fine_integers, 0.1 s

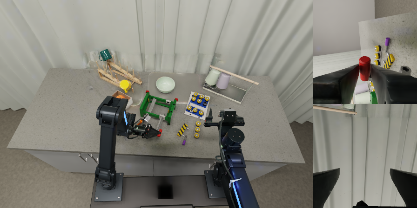R 268 -269 354, 99 -6 -8, 6 100 -4, 86. L 259 19 129, -8 -97 -22, 8 22 -97, 18. Camera -164 44 1059, 56 -2 -83, -3 -100 0
26819,-26894,35403,181,16492,-822,8580,25917,1868,12948,-1835,-24405,19493,1777

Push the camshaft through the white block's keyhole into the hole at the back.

26816,-26901,35390,178,16489,-819,8580,27556,1190,12941,-1845,-24422,19502,0
